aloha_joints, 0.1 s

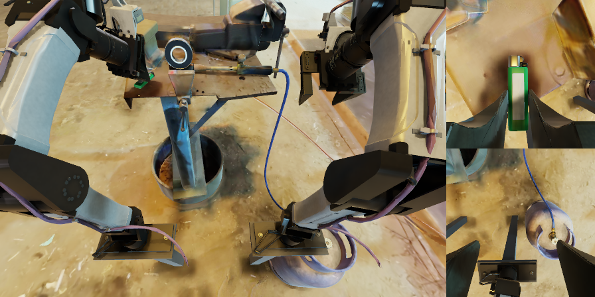R joints -12 84 110 -87 -5 -10, 272 -280 1033, 49 -1 -87, -1 -100 0, 87. L joints 0 86 102 -59 14 11, 369 195 1040, 70 -25 -67, -31 -95 2, 22. Camera -113 -20 1352, 58 -2 -81, -2 -100 1
[0.001, 1.495, 1.773, -1.037, 0.243, 0.195, 0.25, -0.212, 1.473, 1.915, -1.511, -0.096, -0.178, 1.00]

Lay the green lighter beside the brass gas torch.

[0.002, 1.481, 1.821, -1.038, 0.238, 0.188, 0.09, -0.212, 1.473, 1.915, -1.511, -0.096, -0.178, 1.00]
